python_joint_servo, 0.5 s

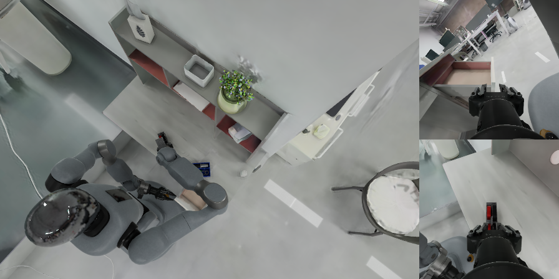R joints 11 72 -81 100 100 -36 29, 400 116 83, 22 40 -89, 88 -48 0, 25. L joints 41 -70 99 -61 -3 -14 -44, 174 -98 -174, 31 -87 -40, -80 0 -61, 41. Camera 288 -314 1611, 20 15 -97, 62 -79 0
right.servo_j([0.184, 1.259, -1.422, 1.753, 1.743, -0.625, 0.509])
right.gripper.move(0.025)
left.servo_j([0.713, -1.221, 1.730, -1.066, -0.045, -0.243, -0.770])
left.gripper.move(0.041)

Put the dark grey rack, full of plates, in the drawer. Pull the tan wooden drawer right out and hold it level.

right.servo_j([0.223, 1.327, -1.511, 1.684, 1.761, -0.554, 0.456])
right.gripper.move(0.000)
left.servo_j([0.741, -1.284, 1.689, -0.975, -0.052, -0.267, -0.729])
left.gripper.move(0.000)
